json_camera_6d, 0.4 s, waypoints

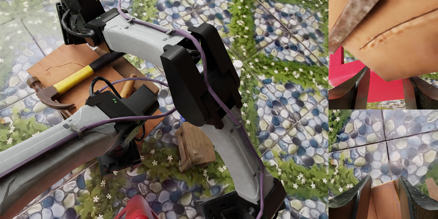R -262 -217 664, -59 -36 73, 81 -29 51, 33. L -107 147 568, -15 43 89, 93 -24 27, 38. Camera 589, 15 -37 -92
{"right": {"position": [-0.262, -0.217, 0.664], "rotation": [-0.033, -0.887, -0.461, 0.809, -0.295, 0.509], "gripper": 0.033}, "left": {"position": [-0.107, 0.147, 0.568], "rotation": [-0.329, -0.871, 0.366, 0.932, -0.237, 0.274], "gripper": 0.038}}

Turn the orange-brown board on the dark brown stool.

{"right": {"position": [-0.259, -0.206, 0.685], "rotation": [-0.162, -0.916, -0.367, 0.803, -0.339, 0.491], "gripper": 0.031}, "left": {"position": [-0.122, 0.148, 0.532], "rotation": [-0.340, -0.899, 0.275, 0.924, -0.266, 0.275], "gripper": 0.037}}
